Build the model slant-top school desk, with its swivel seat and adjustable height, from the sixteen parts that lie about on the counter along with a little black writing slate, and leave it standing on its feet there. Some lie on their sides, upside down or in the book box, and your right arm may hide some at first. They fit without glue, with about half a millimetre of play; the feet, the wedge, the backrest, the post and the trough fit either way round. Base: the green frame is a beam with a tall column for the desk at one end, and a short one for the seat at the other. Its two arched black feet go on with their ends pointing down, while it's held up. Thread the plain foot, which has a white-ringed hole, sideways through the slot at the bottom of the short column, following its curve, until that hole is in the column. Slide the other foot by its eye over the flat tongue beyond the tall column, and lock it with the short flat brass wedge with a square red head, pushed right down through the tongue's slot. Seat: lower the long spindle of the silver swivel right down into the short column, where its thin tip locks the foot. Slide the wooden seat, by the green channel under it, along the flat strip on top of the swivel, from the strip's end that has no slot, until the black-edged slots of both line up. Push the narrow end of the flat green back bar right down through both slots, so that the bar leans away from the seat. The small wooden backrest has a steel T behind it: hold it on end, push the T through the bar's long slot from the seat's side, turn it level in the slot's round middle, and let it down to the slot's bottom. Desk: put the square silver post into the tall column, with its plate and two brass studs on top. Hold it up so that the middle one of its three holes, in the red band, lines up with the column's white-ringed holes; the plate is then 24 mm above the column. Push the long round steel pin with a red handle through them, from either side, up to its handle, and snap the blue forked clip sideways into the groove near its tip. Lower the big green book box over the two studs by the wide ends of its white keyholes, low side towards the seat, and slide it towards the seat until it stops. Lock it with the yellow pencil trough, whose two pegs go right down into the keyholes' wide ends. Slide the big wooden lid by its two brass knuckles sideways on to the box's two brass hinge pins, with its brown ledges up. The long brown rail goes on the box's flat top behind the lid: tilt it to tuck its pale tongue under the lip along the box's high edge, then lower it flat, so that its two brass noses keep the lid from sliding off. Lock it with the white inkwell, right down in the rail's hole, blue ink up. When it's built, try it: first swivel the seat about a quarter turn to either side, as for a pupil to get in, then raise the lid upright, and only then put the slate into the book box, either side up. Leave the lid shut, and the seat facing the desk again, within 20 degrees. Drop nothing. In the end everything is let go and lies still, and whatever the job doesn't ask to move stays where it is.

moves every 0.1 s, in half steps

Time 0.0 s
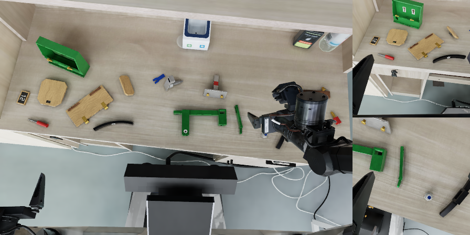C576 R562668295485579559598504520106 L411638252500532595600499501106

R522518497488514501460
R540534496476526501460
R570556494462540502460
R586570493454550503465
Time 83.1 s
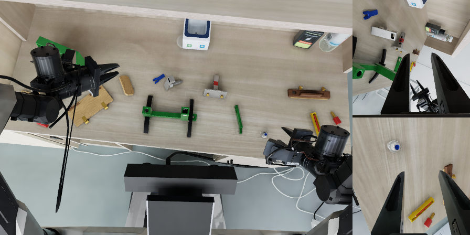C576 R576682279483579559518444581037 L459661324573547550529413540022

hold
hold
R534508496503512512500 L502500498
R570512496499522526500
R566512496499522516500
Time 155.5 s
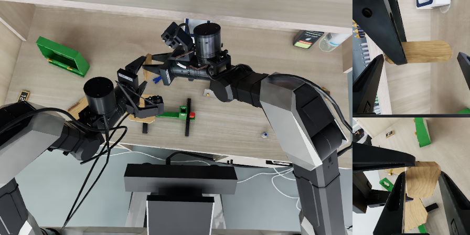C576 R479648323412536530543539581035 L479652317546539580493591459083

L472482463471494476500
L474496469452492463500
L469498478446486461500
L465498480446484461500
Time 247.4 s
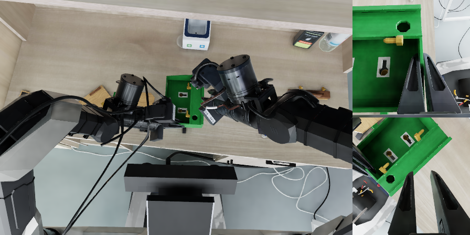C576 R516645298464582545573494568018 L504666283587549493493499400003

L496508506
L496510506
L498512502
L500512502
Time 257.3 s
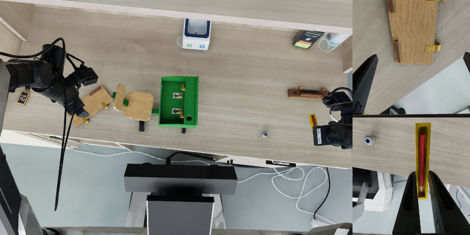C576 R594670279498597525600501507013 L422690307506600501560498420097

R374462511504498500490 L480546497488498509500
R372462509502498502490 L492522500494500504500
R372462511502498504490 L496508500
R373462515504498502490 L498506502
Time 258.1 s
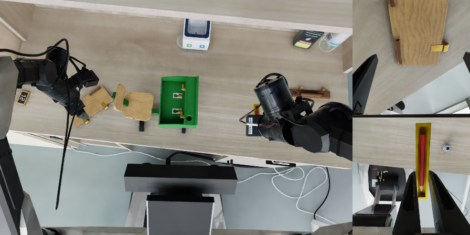C576 R548656283499596527600502499013 L420694307503600498560497420097

R370470509 L498504498
R372472509498500500490
R372472509500502500490
R372476507500502500490
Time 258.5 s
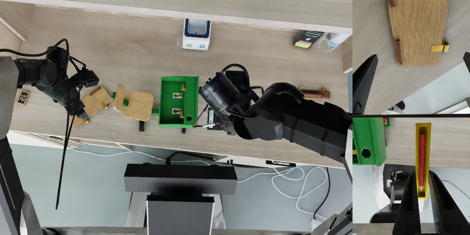C576 R525649285499596528600502495013 L420695307502600497560497420097

R370476507
R370478509498500500490
R379508523500502500490
R386540534500502500490
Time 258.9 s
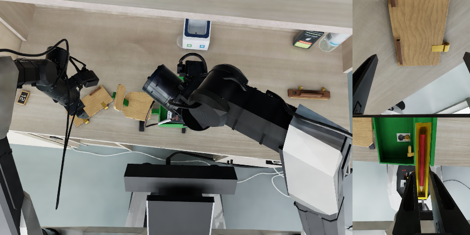C576 R506644288498596528600504493013 L420695307502600498560497420097

R420582544
R447608551
R478604545
R500588538
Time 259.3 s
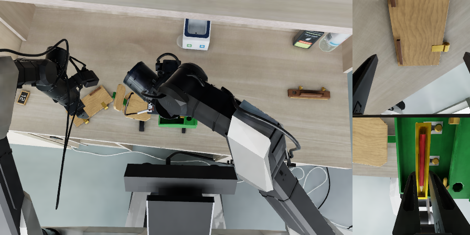C576 R494660296499596528600503493013 L420695307502600498560497420097

R511554521
R517534511
R512514503
R510504503
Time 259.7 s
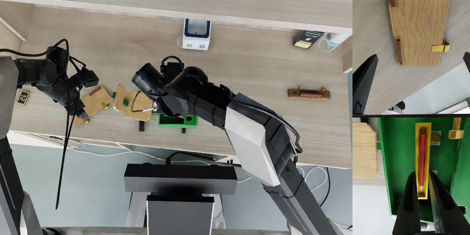C576 R497669299500596527600502493013 L420695307502600498560497420097

R504500502
R504500502
hold
hold
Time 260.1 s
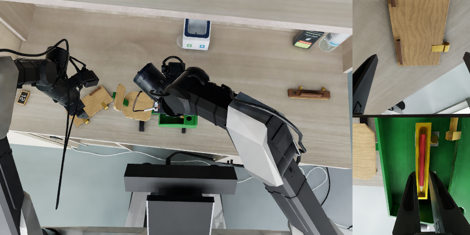C576 R497669299500596527600502493013 L420695307502600498560497420097

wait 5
R500502502
R500506502500502502490
R500506502
R502506500
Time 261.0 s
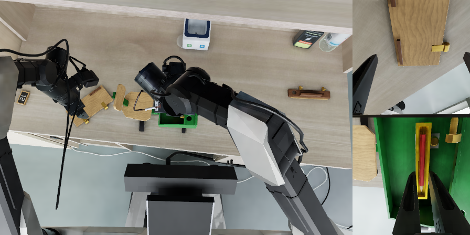C576 R497670300499596527600503492013 L420695307502600498560497420097

hold
hold
hold
hold
R500500500500500502490
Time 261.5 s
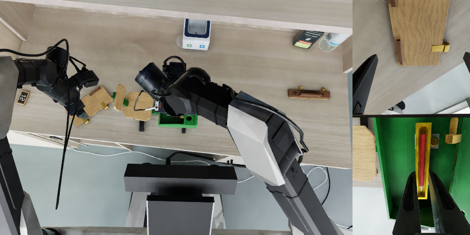C576 R497670300499596527600503492013 L420695307502600498560497420097

R502500500
R502502500
R500506502500500502490
R500512500
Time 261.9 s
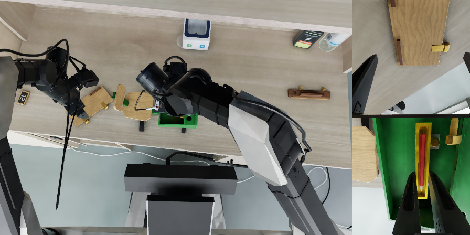C576 R497671300498596527600505492013 L420695307502600498560497420097

R502516498
R502516496
R502516498
R502514498
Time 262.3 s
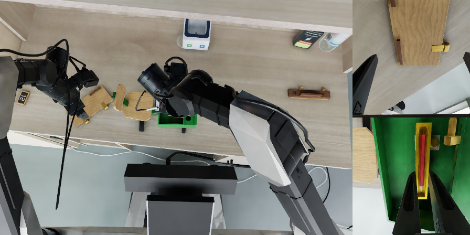C576 R497671300496596528599506492013 L420695307502600498560497420097

R502514498
R502512498
R502512498
R502512498
R502512498
R500500500500500500490
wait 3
R498496496500500498490
R498490494498498494490
R496486492498496494490
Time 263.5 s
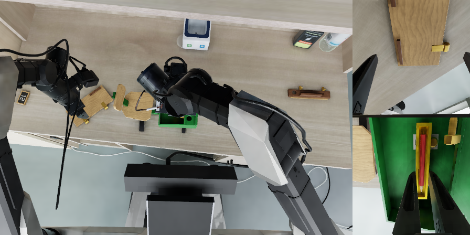C576 R498671300499596527600503492013 L420695307502600498560497420097

R494482496498498496490
R494484496
R492488498
R494494496
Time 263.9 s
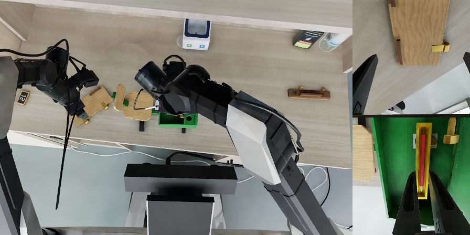C576 R498670300500597525600502492013 L420695307502600498560497420097

R494492496
R496492498
R496492498
R498496500
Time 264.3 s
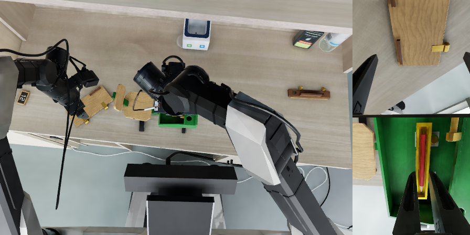C576 R497670299500597526600502493013 L420695307502600498560497420097

hold
hold
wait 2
R504502502
R506502504500498502490
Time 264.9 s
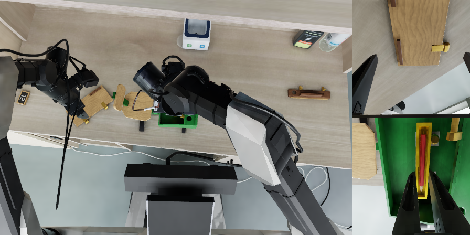C576 R497670299500597526600502493013 L420695307502600498560497420097

R508504504
R506502504500498504490
R504502504
R506500504
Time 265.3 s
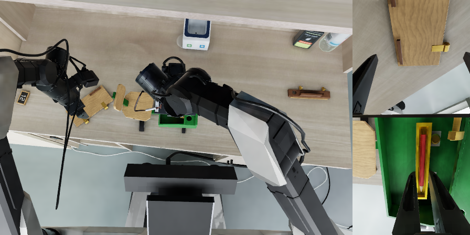C576 R497670299498597526600503495013 L420695307502600498560497420097

R504500504
R504500504
R504500504
hold
